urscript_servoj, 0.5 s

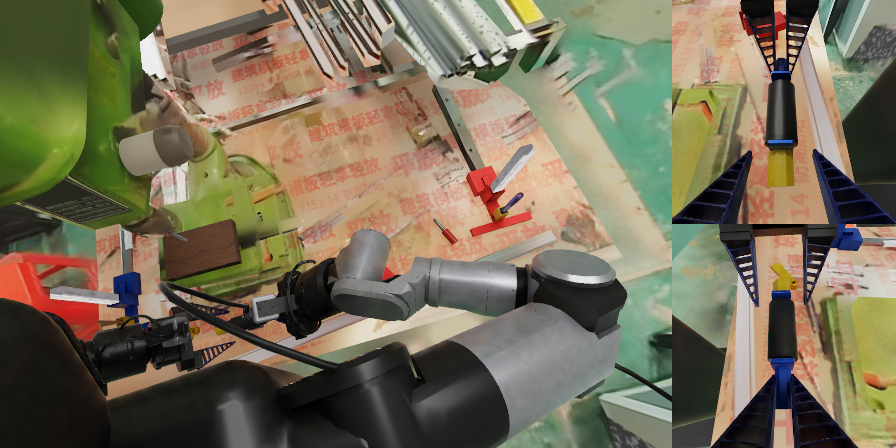R joints -10 -65 47 -133 115 -40 49, 175 -59 106, 4 74 -68, 100 -4 1, 16. L joints -51 72 -95 -123 -80 -6 -26, 179 45 100, -2 -80 -60, -100 4 -1, 62. Camera 74 -247 843, 31 1 -95, -31 -94 -11
servoj([-0.1722, -1.1393, 0.8125, -2.3135, 2.0000, -0.6947, 0.8572]) # right
rq_move(216) # right
servoj([-0.8916, 1.2543, -1.6635, -2.1539, -1.3899, -0.1065, -0.4482]) # left
rq_move(102) # left

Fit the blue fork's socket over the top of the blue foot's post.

rq_move(255) # right
servoj([-0.2801, 1.0770, -1.0113, -1.8441, -0.8081, -0.5842, 0.3996]) # left
rq_move(101) # left
